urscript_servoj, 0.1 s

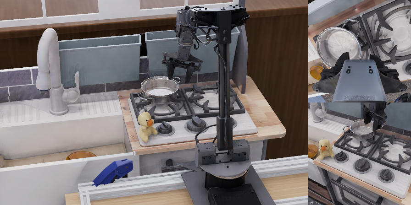R joints -2 17 8 7 61 18, 352 17 90, 6 11 -99, -36 -93 -13, 35. Camera -904 301 830, 83 -14 -54, -17 -99 0
servoj([-0.0265, 0.2940, 0.1403, 0.1163, 1.0606, 0.3100])
rq_move(94)

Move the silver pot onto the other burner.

servoj([-0.0230, 0.3062, 0.1431, 0.1166, 1.0568, 0.3159])
rq_move(100)
